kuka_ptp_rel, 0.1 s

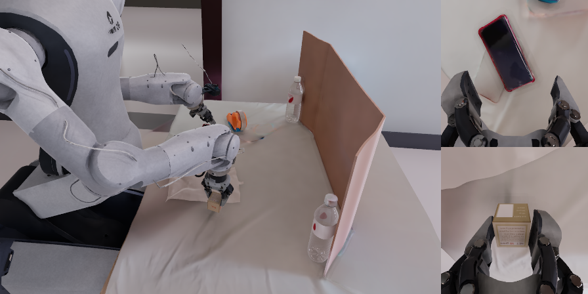R joints -46 -77 18 -65 -45 -26 73, 391 -7 77, -5 16 -99, 97 -22 -8, 45. L joints 108 -100 -103 -105 102 38 -61, 279 429 115, 20 54 -82, 82 -55 -16, 99. Camera 507 -775 827, -11 81 -57, 99 14 0

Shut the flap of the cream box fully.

R: PTP_REL {A1 -0.24, A2 -1.03, A3 -2.08, A4 3.04, A5 -3.27, A6 -1.64, A7 -3.30}
R: GRIP(40.2)
L: PTP_REL {A1 -2.58, A2 -0.34, A3 -3.36, A4 2.68, A5 -2.55, A6 2.65, A7 0.65}
L: GRIP(99.6)
